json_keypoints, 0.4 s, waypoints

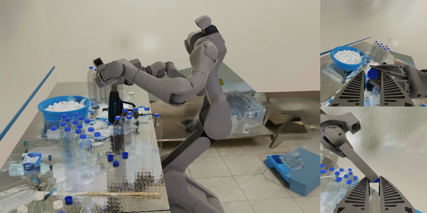R 377 23 339, 90 43 -6, 42 -83 36, 27. L 383 38 347, 16 -92 -35, -88 -30 38, 44. Base. Camera 218 1819 845, -7 -94 -34, -100 8 0
{"right": {"points": [268.5, -28.7, 346.5, 366.7, 42.3, 330.5, 386.5, 3.3, 347.2]}, "left": {"points": [363.9, 148.6, 389.2, 355.0, 28.6, 358.6, 410.8, 47.4, 334.5]}, "base": [0.0, 0.0, 0.000]}

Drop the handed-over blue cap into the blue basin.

{"right": {"points": [327.5, -121.4, 342.2, 434.9, -65.9, 331.7, 446.9, -99.9, 338.5]}, "left": {"points": [319.2, 281.6, 417.9, 320.2, 164.8, 374.7, 378.6, 191.2, 356.2]}}
